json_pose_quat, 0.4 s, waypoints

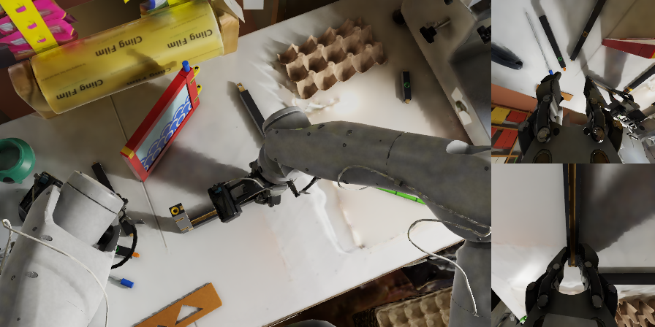R 440 -123 13, -1 26 -97, 100 5 0, 19. L 455 145 155, 18 1 -98, 57 -81 9, 39. Camera 200 2 1063, 28 -12 -95, -39 -92 0
{"right": {"position": [0.440, -0.123, 0.013], "rotation": [0.093, -0.683, -0.719, -0.090], "gripper": 0.019}, "left": {"position": [0.455, 0.145, 0.155], "rotation": [0.021, 0.948, 0.304, 0.088], "gripper": 0.039}}

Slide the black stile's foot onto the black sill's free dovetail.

{"right": {"gripper": 0.004}, "left": {"position": [0.461, 0.197, 0.048], "rotation": [-0.055, 0.891, 0.436, 0.119], "gripper": 0.040}}
